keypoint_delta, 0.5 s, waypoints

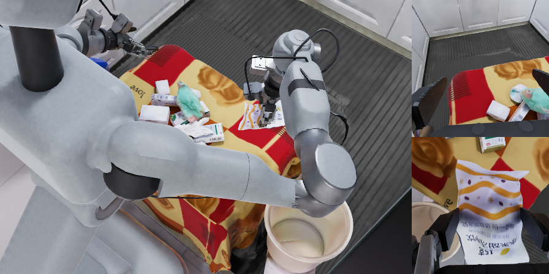R 161 1114 732, -11 99 7, 7 -6 100, 76. L -175 1041 958, 61 57 55, 67 -1 -74, 100. Camera 1810, 0 86 51, 100 0 0

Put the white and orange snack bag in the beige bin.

R621574429481480469503516442
